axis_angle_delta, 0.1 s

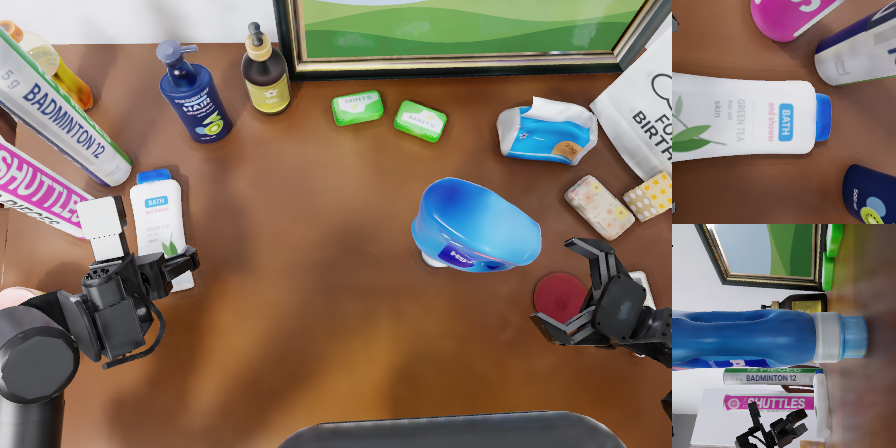R 263 -233 166, 51 86 1, -86 51 1, 107. L 308 323 60, 48 9 -87, 19 -98 0, 107. Camera 154 43 827, 26 0 -97, -1 -100 0

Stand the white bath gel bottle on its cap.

right position: 0.0 0.0 0.0; gripper: 10.7
left position: 0.5 0.0 -1.1
